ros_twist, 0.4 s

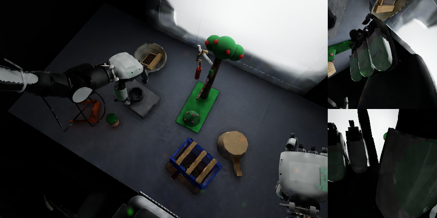R 408 -222 198, 42 22 -88, -84 -28 -47, 89, tips 30 129 74, 31 14 82, 22 75 8, 38 73 -4, 53 71 -16. L 424 272 75, -5 -52 -85, 99 -11 1, 78, tips 23 -123 81, 23 -21 85, 19 -74 16, 36 -73 4, 52 -73 -8. Camera 186 16 740, 32 19 -93, 51 -86 0

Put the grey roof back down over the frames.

right_twist: {linear: {x: 0.000, y: 0.000, z: 0.000}, angular: {x: 0.00, y: 0.00, z: 0.00}}
right_gripper: {position: 0.095}
right_thumb: {thumb_x: 0.000, thumb_y: 0.000, thumb_z: 0.000}
right_index: {index_x: 0.000, index_y: 0.000, index_z: 0.000}
right_middle: {middle_x: 0.000, middle_y: 0.000, middle_z: 0.000}
right_ring: {ring_x: 0.000, ring_y: 0.000, ring_z: 0.000}
right_little: {little_x: 0.000, little_y: 0.000, little_z: 0.000}
left_twist: {linear: {x: -0.002, y: 0.006, z: -0.061}, angular: {x: 0.00, y: 0.01, z: 0.01}}
left_gripper: {position: 0.072}
left_thumb: {thumb_x: 0.000, thumb_y: 0.000, thumb_z: 0.000}
left_index: {index_x: 0.000, index_y: 0.000, index_z: 0.000}
left_middle: {middle_x: 0.000, middle_y: 0.000, middle_z: 0.000}
left_ring: {ring_x: 0.000, ring_y: 0.000, ring_z: 0.000}
left_little: {little_x: 0.000, little_y: 0.000, little_z: 0.000}
